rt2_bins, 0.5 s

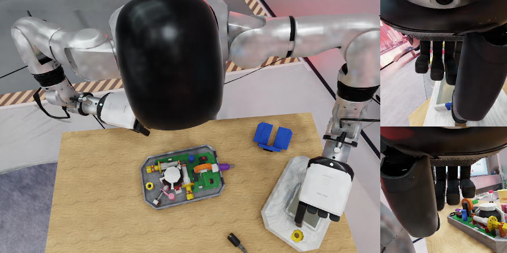R -12 -62 274, -10 60 -80, 34 77 54, 24, tips 5 96 210, -10 165 199, -14 78 131, -32 80 122, -51 87 115. L 285 305 268, 0 1 -100, -73 69 1, 84, tips -47 -63 182, -70 -205 179, -50 -79 119, -66 -79 108, -83 -84 96. Camera 295 -6 895, -39 5 -92, 13 99 0

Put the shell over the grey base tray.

0 128 128 128 128 128 128 182 128 128 128 128 128 128 128 128 128 128 128 128 128 128 128 102 94 145 110 120 83 106 128 128 128 128 128 128 128 128 128 128 128 128 128 128 128
